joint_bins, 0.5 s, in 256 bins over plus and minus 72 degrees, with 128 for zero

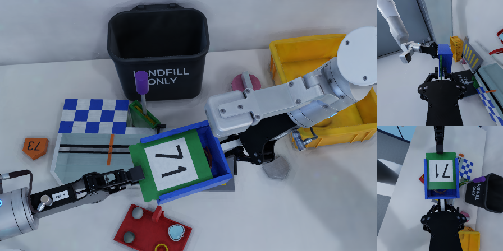R joints 105 43 -109 -81 44 4 62, 484 -93 199, 3 56 -83, 93 29 23, 10. L joints -84 62 107 -103 38 -22 28, 432 48 224, 31 -95 -7, 21 14 -97, 17. Camera 203 -19 744, 51 -2 -86, -4 -100 0

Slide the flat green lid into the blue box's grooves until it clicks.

128 128 128 128 128 128 128 0 126 134 128 126 129 123 129 64
